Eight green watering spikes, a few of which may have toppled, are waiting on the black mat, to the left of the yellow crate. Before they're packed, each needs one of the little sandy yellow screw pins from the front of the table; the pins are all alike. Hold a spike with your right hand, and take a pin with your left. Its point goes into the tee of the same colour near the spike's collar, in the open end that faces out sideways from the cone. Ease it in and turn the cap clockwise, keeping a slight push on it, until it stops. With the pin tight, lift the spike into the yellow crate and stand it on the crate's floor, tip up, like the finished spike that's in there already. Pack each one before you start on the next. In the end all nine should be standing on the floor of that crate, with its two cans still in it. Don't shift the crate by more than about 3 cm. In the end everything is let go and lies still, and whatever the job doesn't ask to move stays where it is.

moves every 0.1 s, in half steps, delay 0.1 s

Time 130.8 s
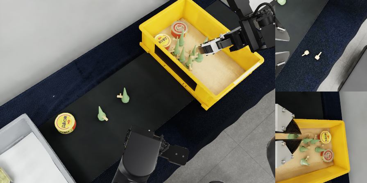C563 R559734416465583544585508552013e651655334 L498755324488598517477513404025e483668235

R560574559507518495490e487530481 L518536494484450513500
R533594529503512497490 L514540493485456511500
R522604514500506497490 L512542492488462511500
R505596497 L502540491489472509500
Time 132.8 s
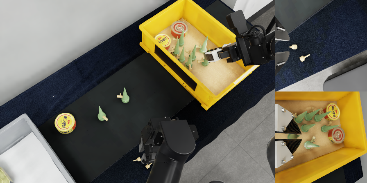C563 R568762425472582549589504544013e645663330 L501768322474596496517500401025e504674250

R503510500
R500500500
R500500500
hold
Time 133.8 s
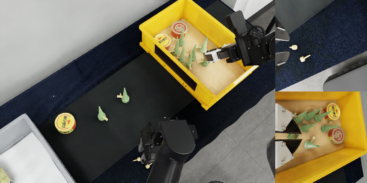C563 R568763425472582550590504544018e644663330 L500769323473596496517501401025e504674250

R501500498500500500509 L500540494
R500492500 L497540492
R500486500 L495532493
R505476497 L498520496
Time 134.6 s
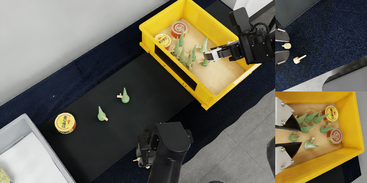C563 R568756423472582549590504544031e648661330 L499778321474596495518500402016e508673253

R501424496
R488428492 L498490499500500500500
R476438488 L501480498501498498500
R457460474504496501500 L500460500514492496490
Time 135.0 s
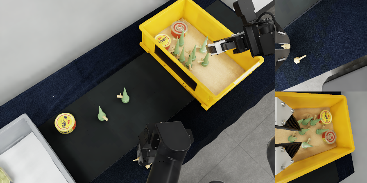C563 R568743421472582550590504544031e651658330 L499776322474596496518500402012e505673251

R441472471506496502500 L502444504522486493490
R430492456e469536484 L503438500536480486490
R422500452503496503500e460540482 L508432506547474482490
R415504449503494503500 L505434497551470478490
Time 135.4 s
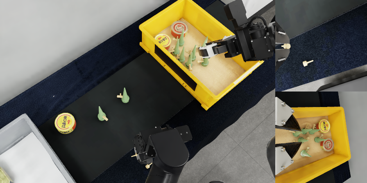C563 R557739415471581551589503545031e647662329 L497765323478597512530519407012e498675238

R415508449503496503500 L513434500552470473490
R412508449505496504500 L510436495550470469490e496506391
R412508449505496504500 L510434498547472466490e506500395
R414510447503496503500 L505434497545474462490
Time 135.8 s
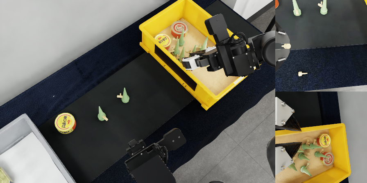C563 R542741405469579553588502548031e639669325 L496751324489589544554543428012e496678216

R414508447503496503500 L508434497547474461490
R415510449504496501500 L501436493543476458490
R418512448504496501500 L507438495542480454490
R416512447 L498436496542482451490
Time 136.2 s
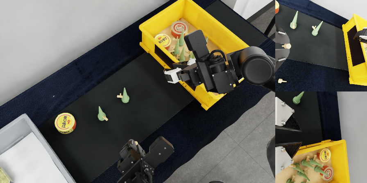C563 R525743395468577554587502550031e628675321 L496737325501570571577545454012e501677197

R418512448503496503500e438524471 L500438494540484450490
R417512450504496501500e440520472 L494440495537486447490
R418514446504496501500 L498440499537490445490
R420514453 L499440502537494445490
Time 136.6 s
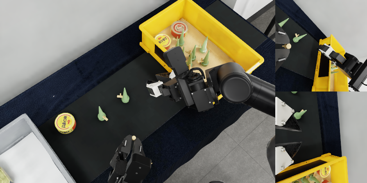C563 R508746384466575556585501552031e616679316 L494720324515539591594522474012e508675188

R424518456502496501500 L499442502534496445490
R435520468 L499438502534500442490
R443522475503498500500 L499436504534504442490
R456524486e470492514 L498436506531508442490
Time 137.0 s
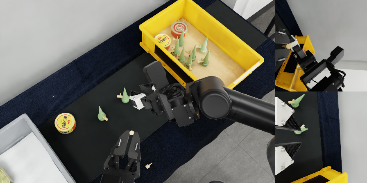C563 R496750378464575556585500553031e607680314 L494709324524512596597495476012e512677189

R465524491e477490520 L496432507532512441490
R485520505 L498436509530514447490
R492516509503500500500 L497444510526514454490
R493508505 L499460510519510466490
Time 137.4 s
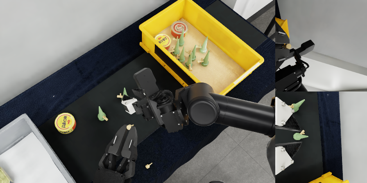C563 R490754376464574557584500554031e602679316 L492696323531481593587466464012e514680196

R497502500e504492520 L502472510512508476490
R499498502e506492521 L506484508506506487490e485500505
R503498508 L506492508502502494490e484498500
R503500505 L510498506
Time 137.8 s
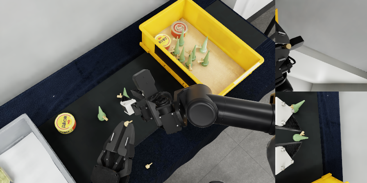C563 R489755376464574557584500554031e601678318 L491691324531470590581459459012e513681199

R502500504 L512498508500504494490
L509496508500504494490
L509496508
L506496505
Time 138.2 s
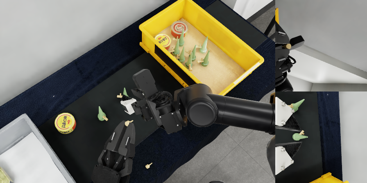C563 R490755376464574557584500554031e601678318 L492691324532470590580458458012e512681199

L503498503
hold
hold
hold
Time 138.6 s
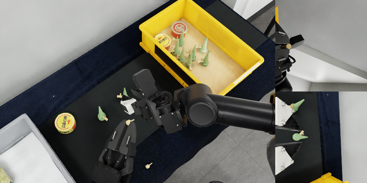C563 R490755377464574557584500554031e601678318 L492691324532470590580457457012e512681199

R498508506
R494516513
R486528522499498502500
R477536530e472486521
R481536531e468484520
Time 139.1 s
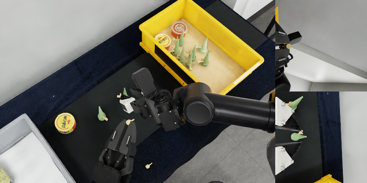C563 R488759380463574556584501554031e599677319 L492691324532470590580457457012e512681199

R482530524
R485518511
R490510505
R493502502502498501469 Le488496495
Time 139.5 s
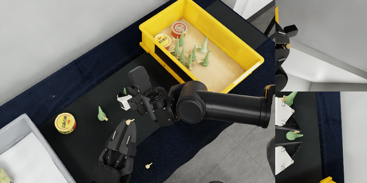C563 R486765385464574556584500554031e594675321 L492691324532470590580457457012e512681199

R494500498500498500469e498492514 Le487496494
R498500496500500500476e500490516
R500498500501500498487
R501490498500498500487
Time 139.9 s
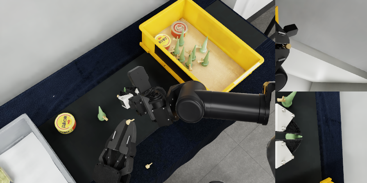C563 R485765384463574557584500554013e595673324 L492691325532470590580457457012e511680199

R500478500500498500487
R509454489495494503490
R515436476489488504490
R530412471484478507490
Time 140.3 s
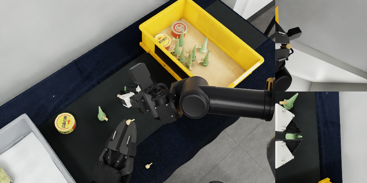C563 R486759383461575553582502557013e599672327 L492691324532470590580457457012e511680199

R538400459477470512490
R550394456476466513490
R554394452473462514490
R555396447473462514490 L509498505500500497490
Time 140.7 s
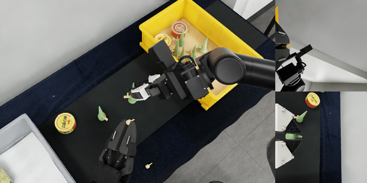C563 R494740373445579529567520572013e619666337 L492691324532470590580457457012e511680199

R556394453474462515490 L516498509498500496490
R554394452474462518490 L534496516497500492490
R557398454474464518490 L546496520496500489490
R557398454476464516490 L556496524498502487490
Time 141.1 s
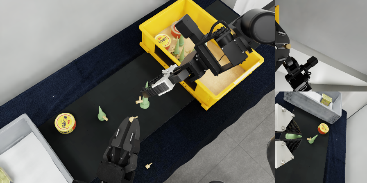C563 R504719361433574495540542581013e635652346 L496691327530470591579454459012e512680199

R556398453474464518490 L555498525496502489490e514504502
R548410465477470515490 L550500524498500490490e510502503
R545424472481474513490 L547500522498502490490
R528446476487482510490 L534502516498502493490
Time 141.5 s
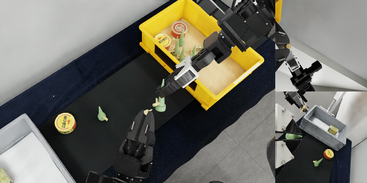C563 R515700350429562465514560579013e642641349 L505691332528470591575447460012e515681199

R520468488492490506490 L519502511
R509486492495494503490 L509502505
R503496500 L503500503
hold
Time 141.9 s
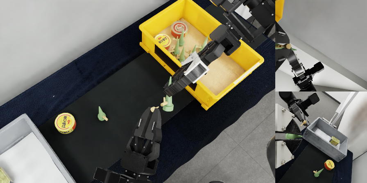C563 R519693348430557457506565576013e644638350 L509691334528470591573445460012e517682200

R497500495
R498500493
R498500493
hold
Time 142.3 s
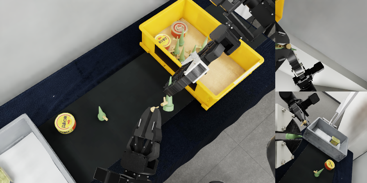C563 R519694348430557457506565576013e643638350 L509691334528470591573445460012e517682200

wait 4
L502502501
L505504504
L508506506
L512508508499500502490
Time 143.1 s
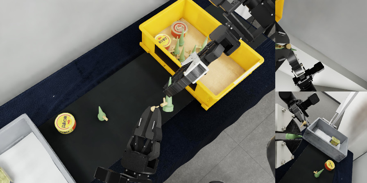C563 R518693348430556457505565576013e643638350 L509691334528470591573445460012e517682201

L512508508e485498503
L510508506e482498503
L512508505
L509508505
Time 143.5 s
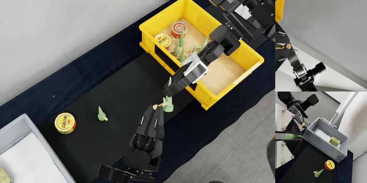C563 R518693348430556457505565576013e643638350 L511692336528471592574446460012e516682202

L506506505
L507506504
L509506502
L507506504e487498502
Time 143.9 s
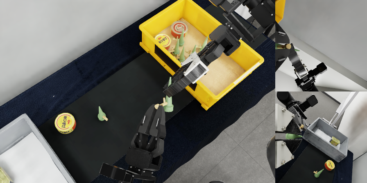C563 R518693348430556457505565576013e643638350 L512694337528471592574446461012e516682203

L510506506e485498505
L513508506
L512508505
L507506504
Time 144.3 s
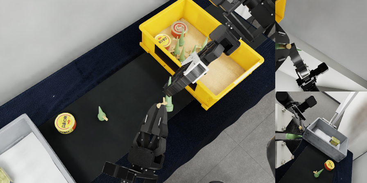C563 R518693348430556457505565576013e643638350 L513695338528471592574446460012e514682204

L507506504
L506504502
hold
Le490498499
